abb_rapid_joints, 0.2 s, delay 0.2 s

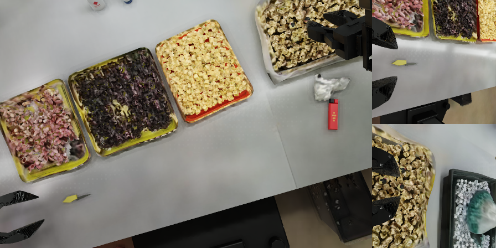R joints -3 -49 3 -96 -46 49 4, 506 -428 93, 64 9 -76, 15 -99 0, 37. L joints 34 67 7 -97 12 -14 -63, 260 337 99, 0 -65 -76, -100 0 -1, 50. Camera 284 -79 847, 10 3 -99, -28 -96 -6
T_ROB_R: MoveAbsJ [-2.7,-48.6,2.5,-96.5,-46.4,49.0,3.9], vmax, fine, tool0;
T_ROB_R: g_MoveTo 36.7;
T_ROB_L: MoveAbsJ [34.3,67.2,6.9,-97.1,12.4,-14.1,-63.2], vmax, fine, tool0;
T_ROB_L: g_MoveTo 49.7;

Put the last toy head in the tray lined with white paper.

T_ROB_R: MoveAbsJ [5.0,-51.3,-5.3,-104.2,-51.2,51.8,2.0], vmax, fine, tool0;
T_ROB_R: g_MoveTo 59.7;
T_ROB_L: g_MoveTo 50.4;
